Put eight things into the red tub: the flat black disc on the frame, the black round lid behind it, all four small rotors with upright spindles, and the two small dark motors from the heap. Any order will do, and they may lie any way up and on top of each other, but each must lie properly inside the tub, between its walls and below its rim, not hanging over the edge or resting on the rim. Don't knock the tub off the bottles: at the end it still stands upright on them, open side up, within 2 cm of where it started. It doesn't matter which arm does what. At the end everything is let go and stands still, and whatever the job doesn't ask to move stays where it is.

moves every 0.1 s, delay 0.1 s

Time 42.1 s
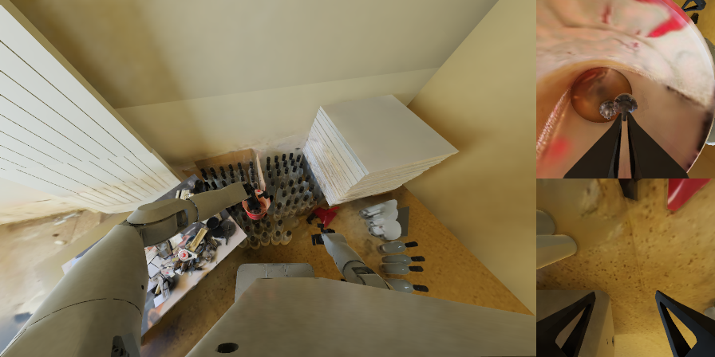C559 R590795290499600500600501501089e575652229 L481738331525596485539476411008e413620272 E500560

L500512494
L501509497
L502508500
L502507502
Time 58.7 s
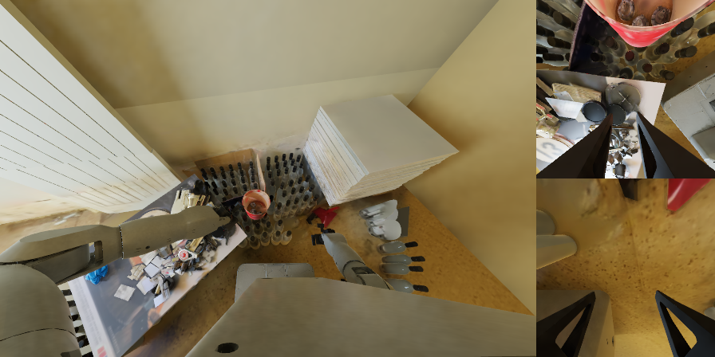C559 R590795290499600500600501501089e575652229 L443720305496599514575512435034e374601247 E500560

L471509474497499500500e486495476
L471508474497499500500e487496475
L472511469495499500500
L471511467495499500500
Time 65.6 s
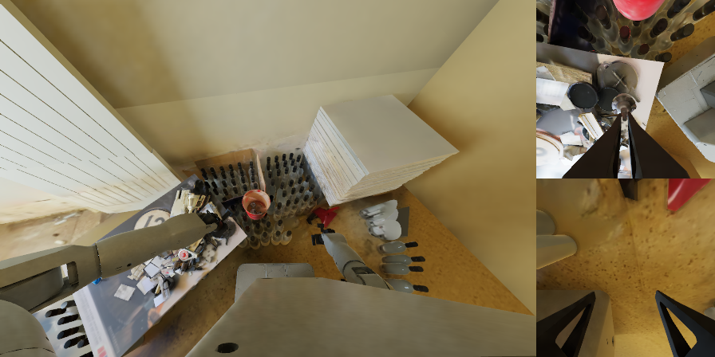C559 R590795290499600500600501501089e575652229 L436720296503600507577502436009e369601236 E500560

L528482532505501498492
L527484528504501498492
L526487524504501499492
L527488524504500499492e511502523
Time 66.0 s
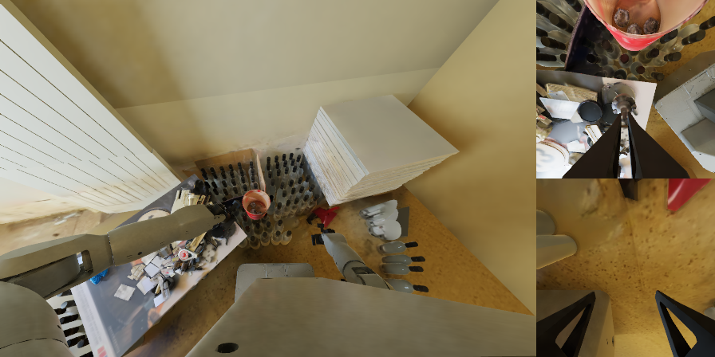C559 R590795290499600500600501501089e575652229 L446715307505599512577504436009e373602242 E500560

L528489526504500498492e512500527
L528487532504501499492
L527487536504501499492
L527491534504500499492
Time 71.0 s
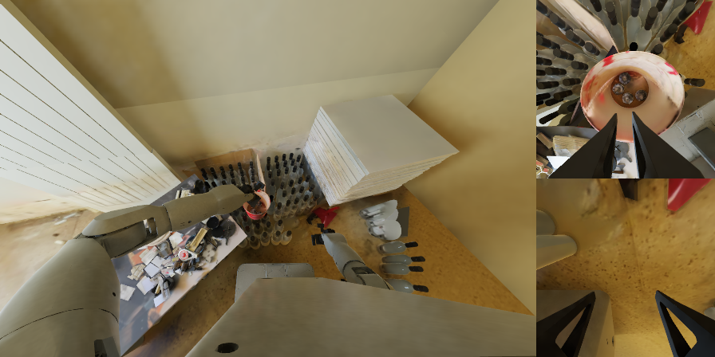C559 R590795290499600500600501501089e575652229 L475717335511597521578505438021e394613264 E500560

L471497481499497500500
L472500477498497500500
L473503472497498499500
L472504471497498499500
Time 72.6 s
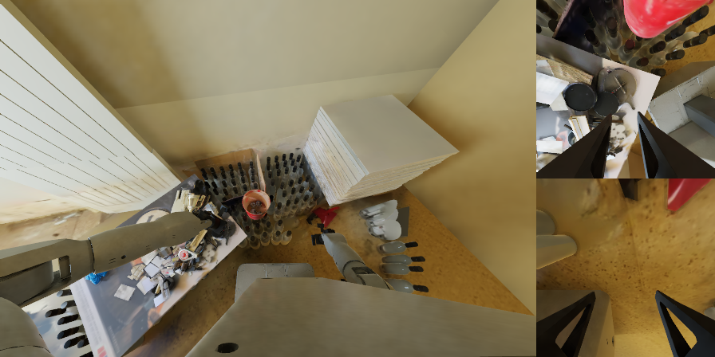C559 R590795290499600500600501501089e575652229 L433720298515598509587492451036e366595237 E500560

L471507474496497499500e490493478
L471507475497497499500e490493478
L470509471496497499500
L468509469496497500500
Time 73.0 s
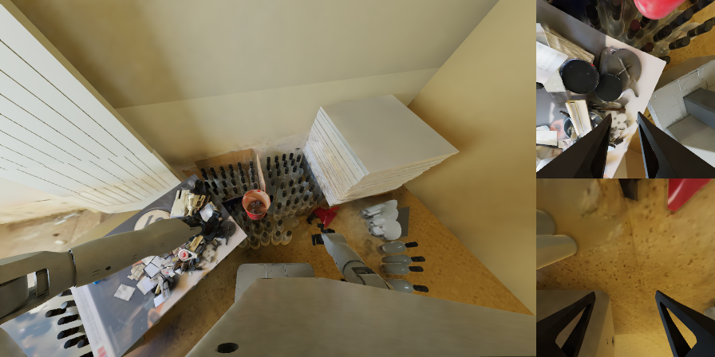C559 R590795290499600500600501501089e575652229 L424722289517598506588487455037e363591230 E500560

L468508473496497500500
L470507475497497499500
L470507476497497500500
L470507474497497500500
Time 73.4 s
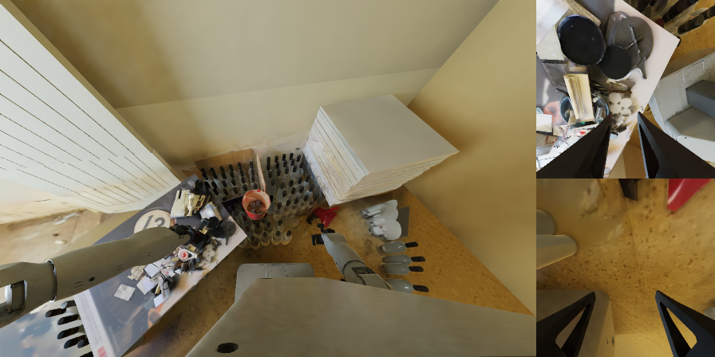C559 R590795290499600500600501501089e575652229 L413725279518598503590485459037e360587225 E500560

L471507474496497499500
L471507475496497499500
L470506476497497500500
L470506475497497500500e496494485
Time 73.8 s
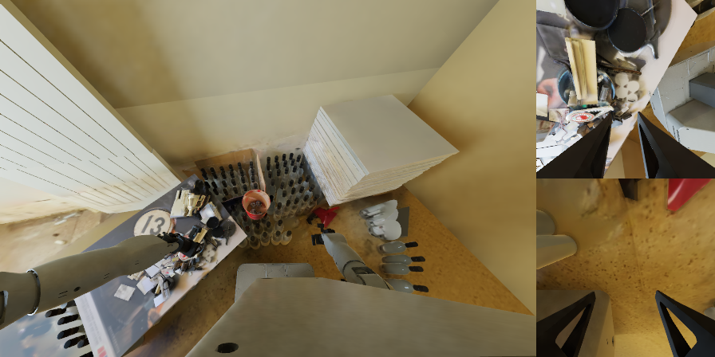C559 R590795290499600500600501501089e575652229 L402727270520598499591481463037e358583221 E500560

L470507474497497499500e496495485
L469509469496497499500
L467509467495497500500
L470507471496497500500
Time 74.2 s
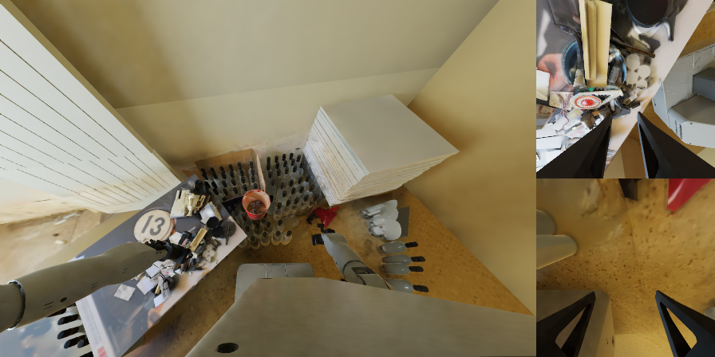C559 R590795290499600500600501501089e575652229 L392729261521598497592479468037e356581216 E500560

L482504485
L486505487498499499500
L486507487498498498500
L485508487498498499500
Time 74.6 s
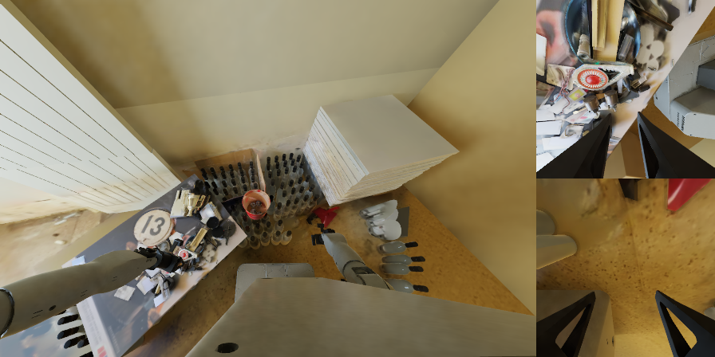C559 R590795290499600500600501501089e575652229 L384731253522597494593477471037e356579214 E500560

L490505491
L497508494
L500511497
L501512498
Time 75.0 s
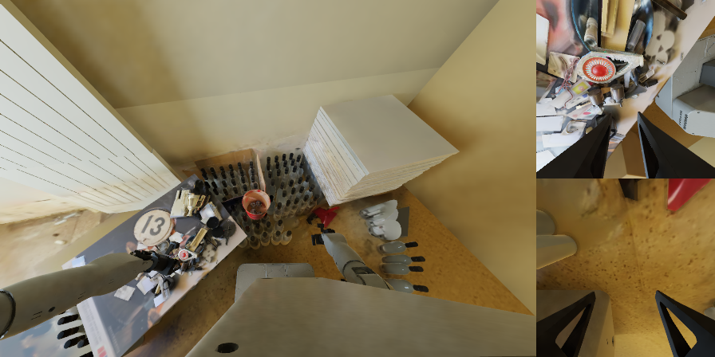C559 R590795290499600500600501501089e575652229 L379733250522597493593477472037e356580214 E500560

L501510497
L500509497
L499509496
L499509496
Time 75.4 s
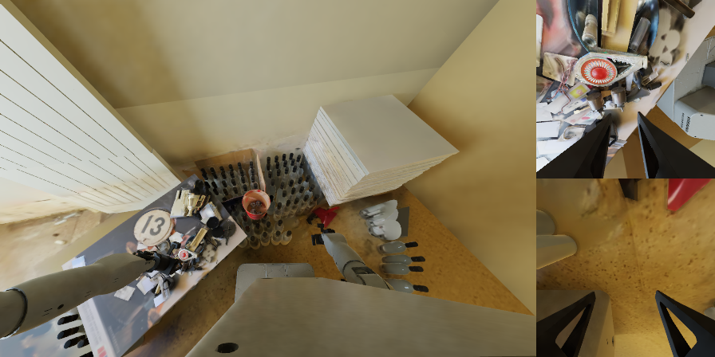C559 R590795290499600500600501501089e575652229 L379736250522597493593477472037e357583215 E500560

L500508497
L500505498
L500503498
L500502498
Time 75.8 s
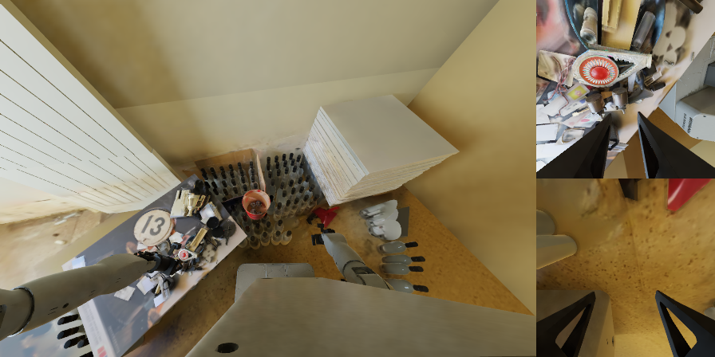C559 R590795290499600500600501501089e575652229 L379738250522597493593477472037e358584215 E500560

L500502498
L501501498
L501501498
L500501498
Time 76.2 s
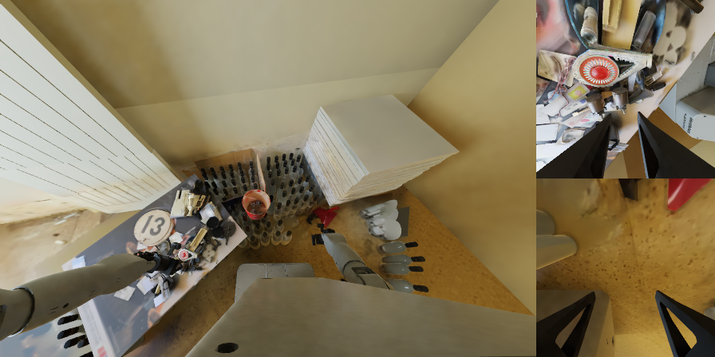C559 R590795290499600500600501501089e575652229 L379738250522597493593477472037e358584215 E500560

hold
hold
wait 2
L501508500500494500500
L502516500500488500500
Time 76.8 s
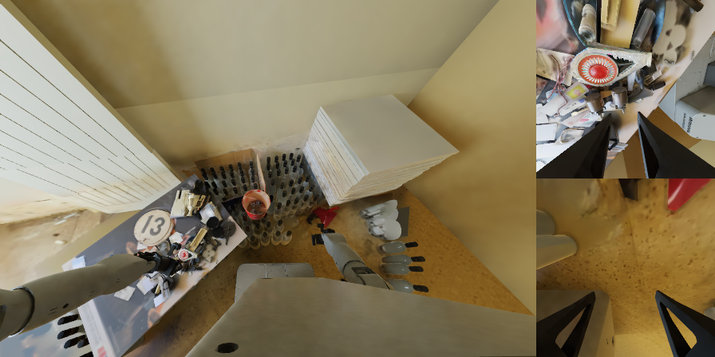C559 R590795290499600500600501501089e575652229 L379739249523597493593476474037e358585215 E500560

L503521499500485501500
L505522498499486500500
L504519500500492500500
L501517502
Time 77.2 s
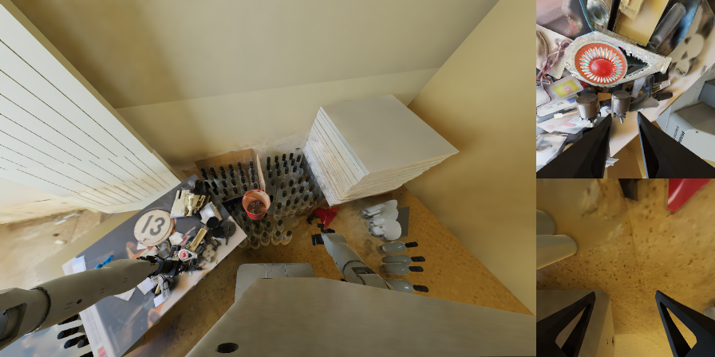C559 R590795290499600500600501501089e575652229 L380746248524597496597476492037e360590215 E500560

L500512502
L499508502
L500504501500500500463
L500502501500500500463
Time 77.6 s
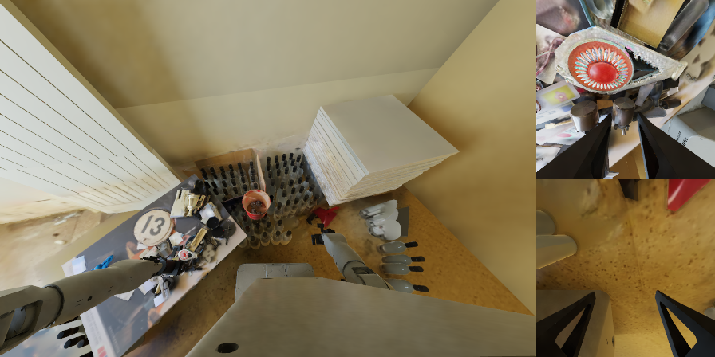C559 R590795290499600500600501501089e575652229 L380750249523597497597477493033e362594216 E500560

L500501500500500500471
L500501500500500500471
L500501501500500500471
L500479501
L500456501
L497463502
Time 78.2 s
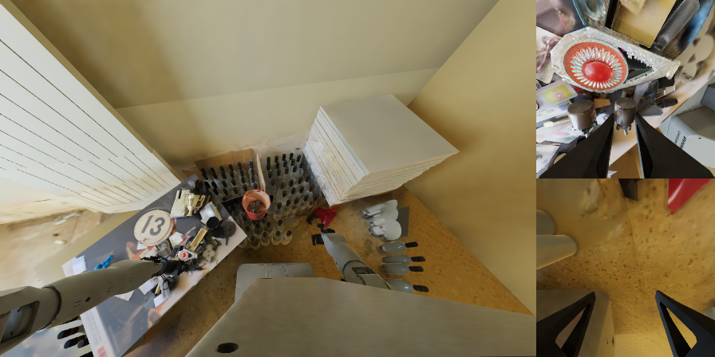C559 R590795290499600500600501501089e575652229 L383746248524597497597475492030e361592215 E500560

L487484504
L491499502
L505501501
L506501501
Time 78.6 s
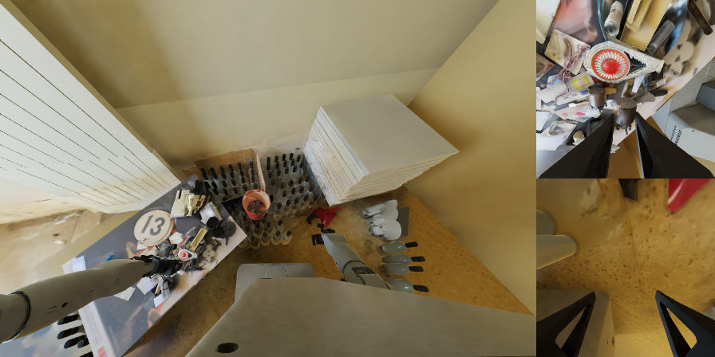C559 R590795290499600500600501501089e575652229 L378739249522597498597478493030e357584213 E500560

L502500501
hold
hold
hold
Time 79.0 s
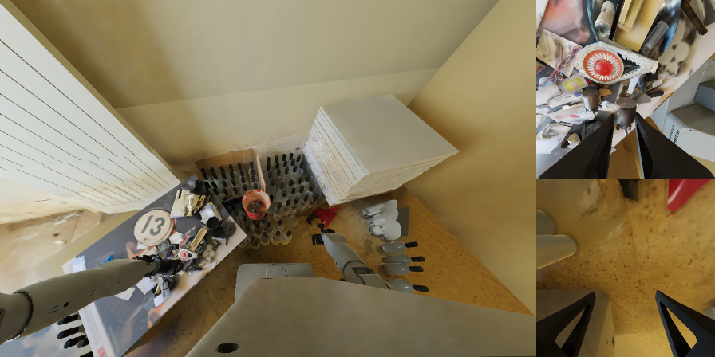C559 R590795290499600500600501501089e575652229 L380739249523597498597477492030e358584214 E500560

hold
L510497510501503500490
L521494519503506499490
L528491526504507499490
L528490528504507499490
L527491527504507499490
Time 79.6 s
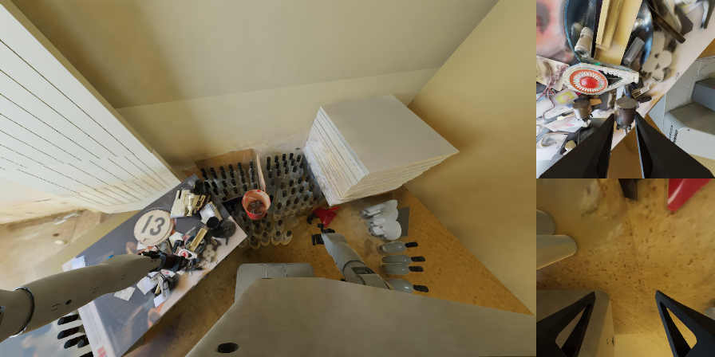C559 R590795290499600500600501501089e575652229 L387737255524597499596476484030e358584215 E500560

L527492524504507499490
L527492524504507499490
L527492524503507499490
L526492525503507499490
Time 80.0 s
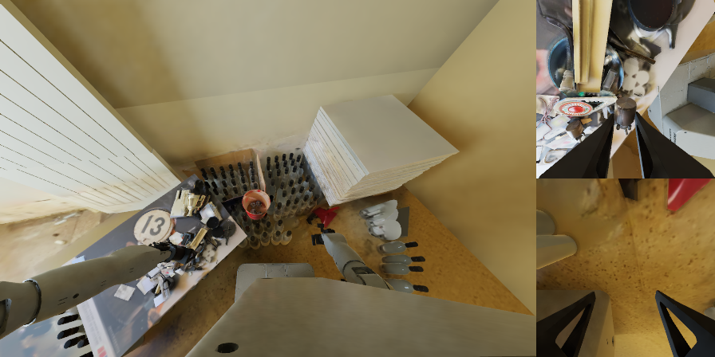C559 R590795290499600500600501501089e575652229 L398733264526597501593476474029e358586218 E500560

L527491526504507499490
L527491526504507499490
L527492525504507499490
L527492525504506499490
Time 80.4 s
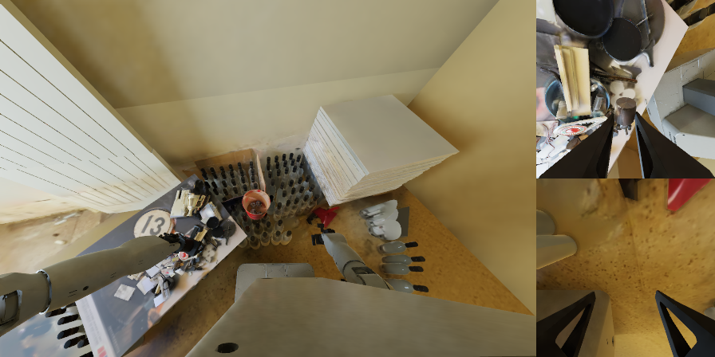C559 R590795290499600500600501501089e575652229 L408730274527596502590476463029e360588221 E500560

L528491525504506499490
L528491525504507499490e506512506
L527491526504507499490e507513507
L528493522503507498490
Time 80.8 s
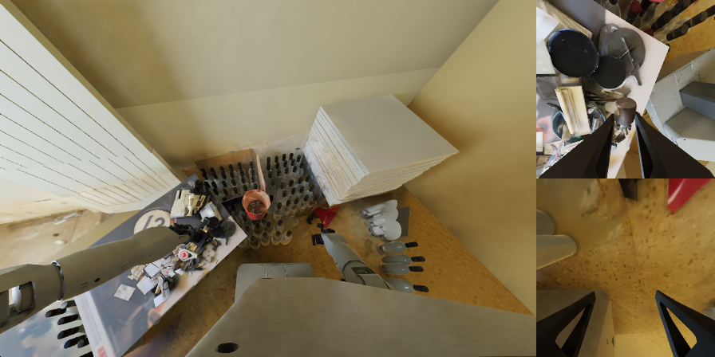C559 R590795290499600500600501501089e575652229 L418726285528596506586478453029e362591224 E500560

L528495516502508499490
L528493521503507499490
L529491525504507498490
L529490527504507498490
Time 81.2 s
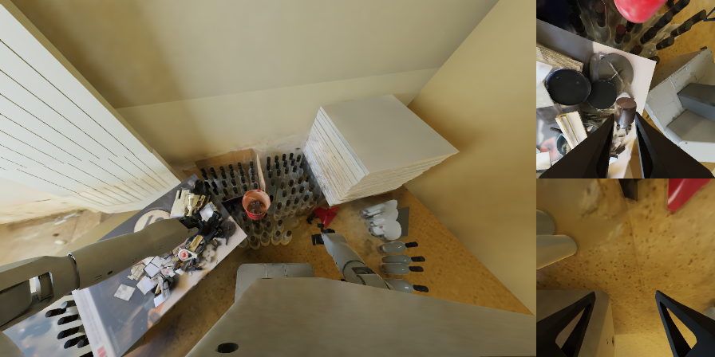C559 R590795290499600500600501501089e575652229 L428723292530595506580478444029e364595229 E500560

L529490527504507499490
L529490526504507499490
L530490525503507498490
L529490525504508498490
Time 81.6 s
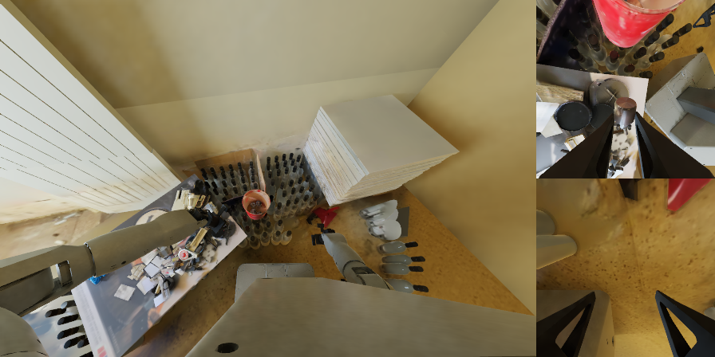C559 R590795290499600500600501501089e575652229 L439720302532594507574480436029e368598235 E500560

L528491526505510498490
L528492526505510499490
L528493525505509499490
L530493524504508498490
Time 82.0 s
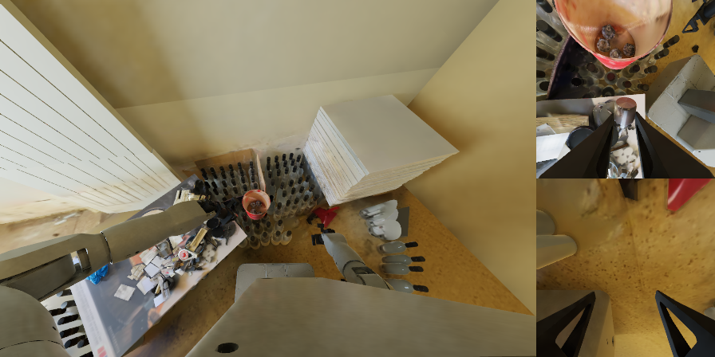C559 R590795290499600500600501501089e575652229 L450716312535593509564483425029e372601242 E500560

L530495524503506499490
L530496524503505499490
L531497523503505499490
L531498522502505499490
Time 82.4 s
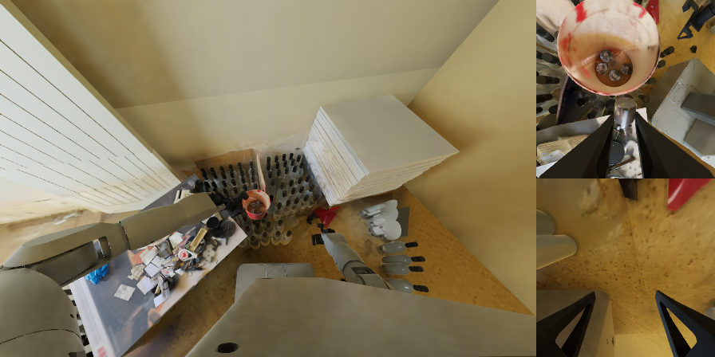C559 R590795290499600500600501501089e575652229 L461714320537592510557485419029e378605249 E500560

L532499523503505499490
L532500523503506499490
L532500522503507499490
L532502523504508499490
